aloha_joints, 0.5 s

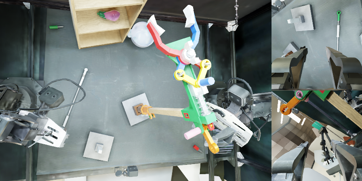R joints 10 -35 43 -8 -23 62, -94 -87 425, -25 94 23, 54 33 -78, 42. L joints -28 -48 41 2 72 -94, -94 291 223, -17 -37 -91, 39 83 -41, 36. Camera -4 200 850, 6 -26 -96, -1 -97 26
[-0.483, -0.831, 0.723, 0.030, 1.251, -1.635, 0.58, 0.176, -0.604, 0.756, -0.147, -0.410, 1.083, 0.68]

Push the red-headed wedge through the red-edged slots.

[-0.483, -0.831, 0.723, 0.030, 1.251, -1.635, 0.59, 0.357, -0.509, 0.811, 0.061, 0.015, 1.203, 0.69]
